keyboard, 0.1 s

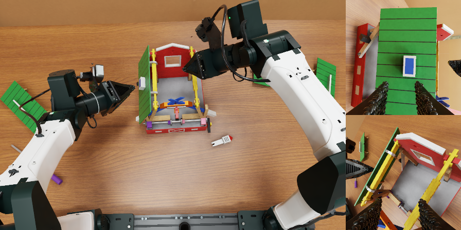R 51 545 342, -67 70 24, 69 47 55, 43. L -133 618 304, 72 45 54, 49 -87 6, 33. Camera 789, 0 94 35, 100 0 0

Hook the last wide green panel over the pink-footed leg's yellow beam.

R> d10 f4 w8 e2 l1 x1 L> d2 r8 w8 j2
